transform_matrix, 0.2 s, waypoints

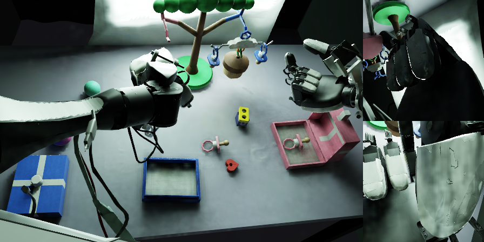R 477 -147 245, 78 51 36, -19 -37 91, 34, tips 14 101 78, 14 41 83, 21 74 13, 40 72 5, 56 71 -7. L 438 114 144, 19 -72 -66, 93 35 -12, 36, tips 25 -100 79, 27 -38 81, 20 -73 15, 36 -72 4, 53 -71 -8. Camera -5 209 702, 54 -14 -83, -9 -99 11
right matrix: -0.594 -0.189 0.782 0.477 0.782 -0.365 0.506 -0.147 0.190 0.912 0.364 0.245; gripper: 0.034; thumb: 0.014 0.101 0.078; index: 0.014 0.041 0.083; middle: 0.021 0.074 0.013; ring: 0.040 0.072 0.005; little: 0.056 0.071 -0.007
left matrix: -0.324 0.927 0.189 0.438 0.593 0.355 -0.723 0.114 -0.737 -0.123 -0.664 0.144; gripper: 0.036; thumb: 0.025 -0.100 0.079; index: 0.027 -0.038 0.081; middle: 0.020 -0.073 0.015; ring: 0.036 -0.072 0.004; little: 0.053 -0.071 -0.008

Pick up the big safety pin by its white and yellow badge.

right matrix: -0.563 -0.058 0.825 0.446 0.756 -0.440 0.485 -0.142 0.334 0.896 0.291 0.249; gripper: 0.031
left matrix: -0.351 0.905 0.240 0.432 0.466 0.391 -0.794 0.096 -0.812 -0.167 -0.559 0.159; gripper: 0.000
